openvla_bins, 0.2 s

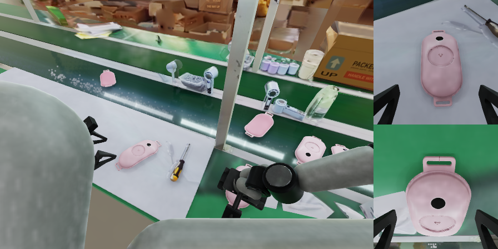R 174 217 592, 15 52 84, -86 -35 37, 89. L -272 82 638, 65 9 75, 58 58 -57, 89. Base. Camera 630, 0 -70 -71

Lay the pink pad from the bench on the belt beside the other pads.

129 137 135 128 129 129 255 128 128 128 128 128 128 254 128 128 128
